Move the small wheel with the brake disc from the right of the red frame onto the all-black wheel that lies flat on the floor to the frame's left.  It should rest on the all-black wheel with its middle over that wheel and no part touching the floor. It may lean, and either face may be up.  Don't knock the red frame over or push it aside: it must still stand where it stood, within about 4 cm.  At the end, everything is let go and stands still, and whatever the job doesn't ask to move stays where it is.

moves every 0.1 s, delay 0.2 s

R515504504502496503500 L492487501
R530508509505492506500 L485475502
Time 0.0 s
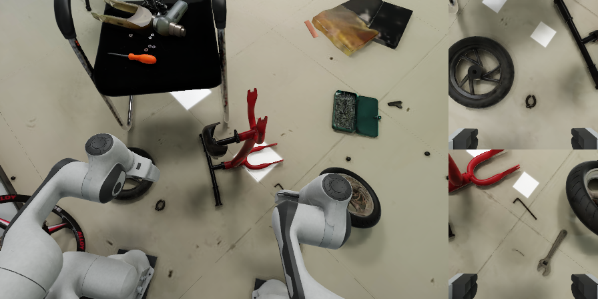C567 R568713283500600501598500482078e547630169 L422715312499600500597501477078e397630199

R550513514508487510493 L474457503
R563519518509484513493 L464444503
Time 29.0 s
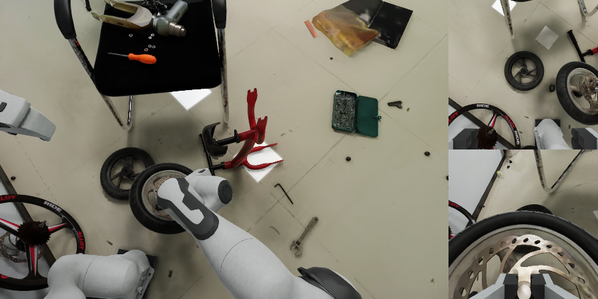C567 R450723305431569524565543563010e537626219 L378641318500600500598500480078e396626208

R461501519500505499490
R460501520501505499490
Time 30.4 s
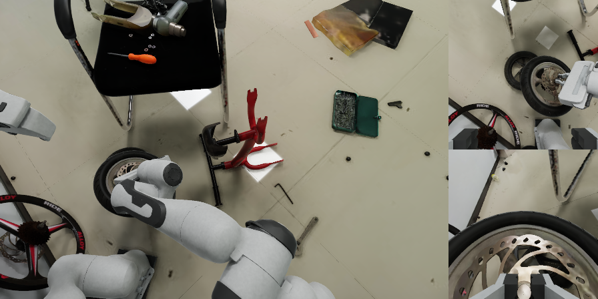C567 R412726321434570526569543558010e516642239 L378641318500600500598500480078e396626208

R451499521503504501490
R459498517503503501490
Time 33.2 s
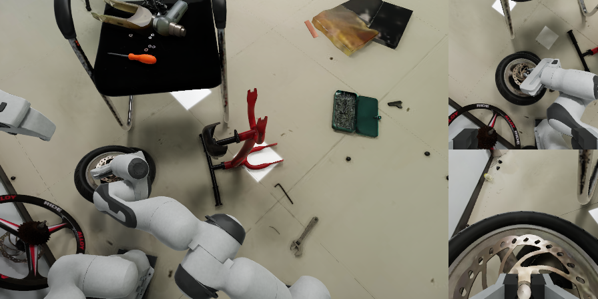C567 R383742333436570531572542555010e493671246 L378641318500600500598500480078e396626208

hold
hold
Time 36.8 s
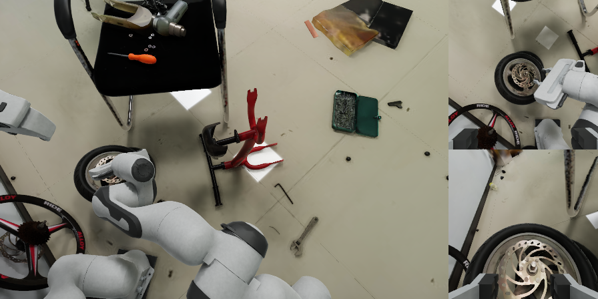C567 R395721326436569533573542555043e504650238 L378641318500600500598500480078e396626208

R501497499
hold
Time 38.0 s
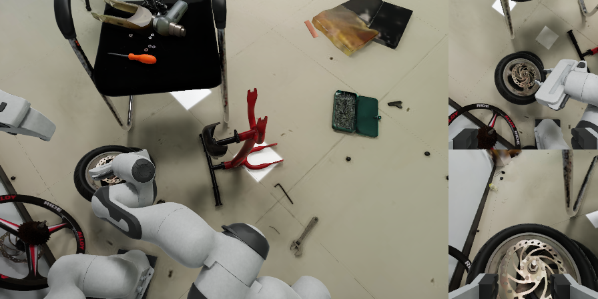C567 R396720326436569533573542554043e505649238 L378641318500600500598500480078e396626208

hold
hold
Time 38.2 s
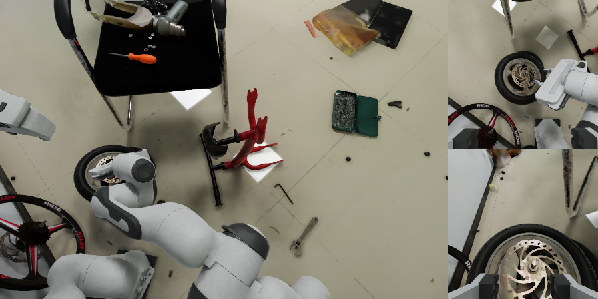C567 R396720326436569533573542554043e505649238 L378641318500600500598500480078e396626208

hold
hold
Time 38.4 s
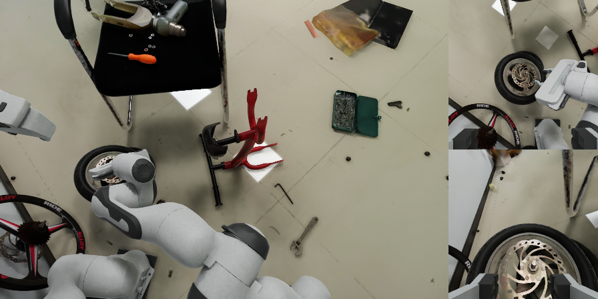C567 R396720326436569533573542554043e505649238 L378641318500600500598500480078e396626208

hold
hold
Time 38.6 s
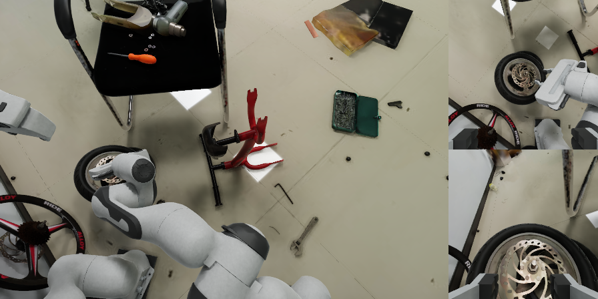C567 R396720326436569533573542554043e505649238 L378641318500600500598500480078e396626208

done
